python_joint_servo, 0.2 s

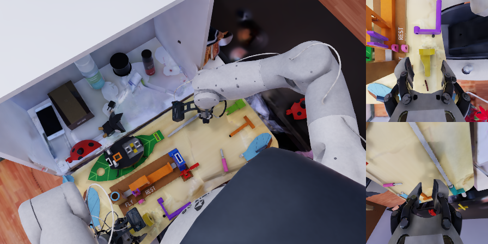R joints -11 -51 -36 -82 -7 -6 54, 382 -237 58, -6 -1 -100, 83 -56 -4, 25. L joints 13 -92 103 -97 -3 20 56, 192 181 47, 0 -64 -77, -100 -1 0, 71. Camera 131 39 1150, 25 -17 -95, -57 -82 0
right.servo_j([-0.184, -0.897, -0.633, -1.432, -0.130, -0.099, 0.935])
right.gripper.move(0.025)
left.servo_j([0.231, -1.598, 1.803, -1.697, -0.057, 0.357, 0.986])
left.gripper.move(0.071)

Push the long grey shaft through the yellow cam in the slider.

right.servo_j([-0.185, -0.806, -0.606, -1.488, -0.068, -0.015, 0.904])
right.gripper.move(0.026)
left.gripper.move(0.072)
